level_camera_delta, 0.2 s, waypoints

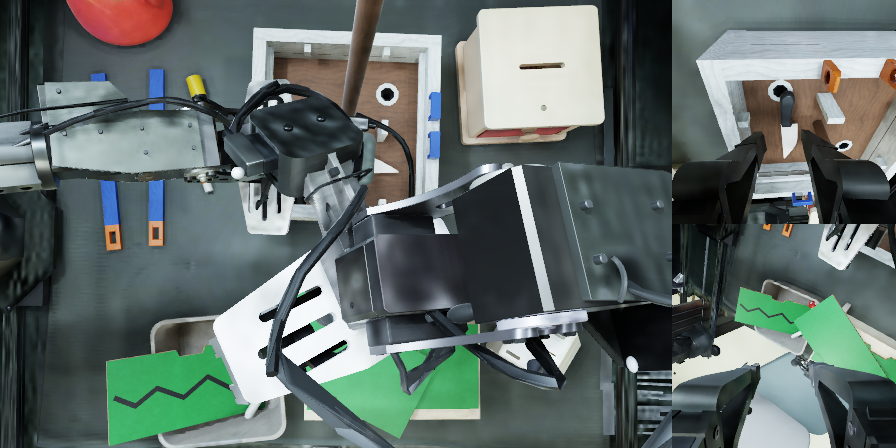R -19 349 -64, -40 88 -26, 82 47 34, 39. L -26 578 87, 34 94 6, 2 -7 100, 31. Camera 701, 3 100 3, 100 -3 0

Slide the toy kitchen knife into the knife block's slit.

R506482507500504503501 L504502501500500498499
